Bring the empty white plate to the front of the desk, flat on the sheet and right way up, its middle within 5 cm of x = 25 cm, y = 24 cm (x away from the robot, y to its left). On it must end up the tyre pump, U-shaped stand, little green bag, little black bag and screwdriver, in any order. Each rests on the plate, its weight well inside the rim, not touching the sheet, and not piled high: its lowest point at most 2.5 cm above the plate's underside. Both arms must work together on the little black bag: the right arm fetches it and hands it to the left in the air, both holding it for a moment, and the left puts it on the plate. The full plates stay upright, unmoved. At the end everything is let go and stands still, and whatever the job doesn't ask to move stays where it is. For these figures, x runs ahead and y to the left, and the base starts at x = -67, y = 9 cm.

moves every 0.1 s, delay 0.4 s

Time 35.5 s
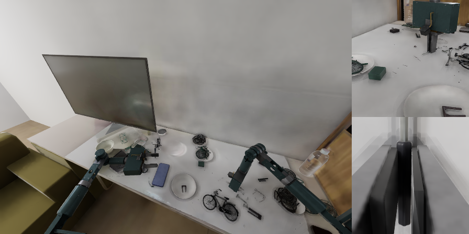C533 R586685341500600499570500571005e639627277 L475642358600500502502500400062e396639272 E500534

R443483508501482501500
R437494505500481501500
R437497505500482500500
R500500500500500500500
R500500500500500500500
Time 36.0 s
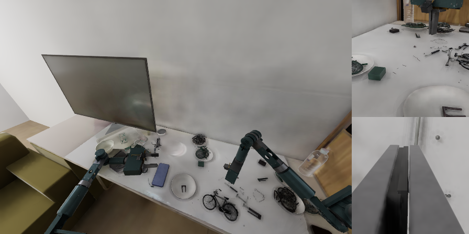C533 R574666343500600500562500578000e632624288 L475642358600500502502500400062e396639272 E500534

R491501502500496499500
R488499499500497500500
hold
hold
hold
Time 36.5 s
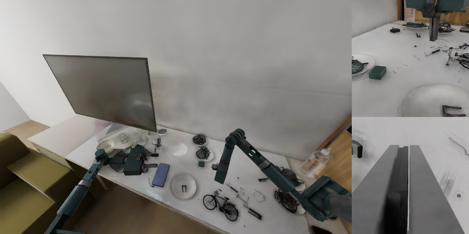C533 R558667343501600499550501587000e620624293 L473643358600500501501500400062e394640272 E500534

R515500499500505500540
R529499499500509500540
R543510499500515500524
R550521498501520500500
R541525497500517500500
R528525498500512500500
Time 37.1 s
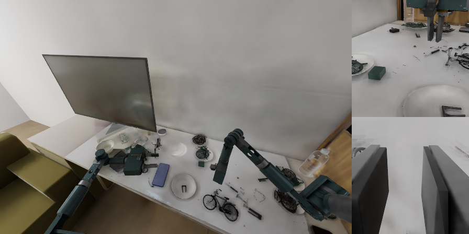C533 R560667343500600499552500585027e621624292 L473643358600500502502500400062e395640272 E500534

R513514499500506500500
R504504498
hold
hold
hold
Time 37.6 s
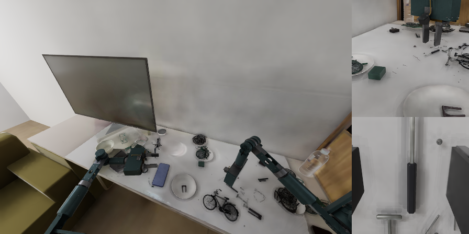C533 R578676342500600500572500569039e632627282 L473643358600500501501500400062e395640272 E500534

R505509493499499500485
R511518487499499500485
R509522490499500500495
R505523495
R501514498500500500475
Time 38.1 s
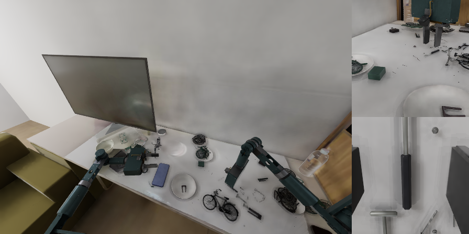C533 R579677342500600500573500568034e633628280 L473643358600500502502500400062e395640272 E500534

R500505498500500500475
R500501499500500500494
R500500500500500500495
R500500500500500500495
hold
